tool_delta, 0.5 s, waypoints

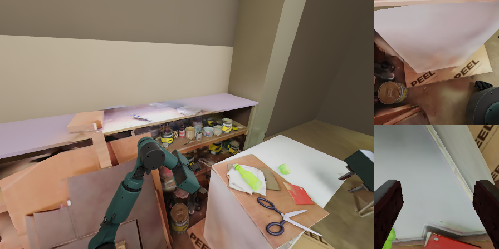R 687 477 374, -6 96 27, -10 27 -96, 43. L 44 439 363, 59 78 20, 32 0 -95, 85. Base. Camera 555, 0 45 89, 100 1 0

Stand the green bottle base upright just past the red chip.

R500500500500500500499 L500500500500500500501 B500500529
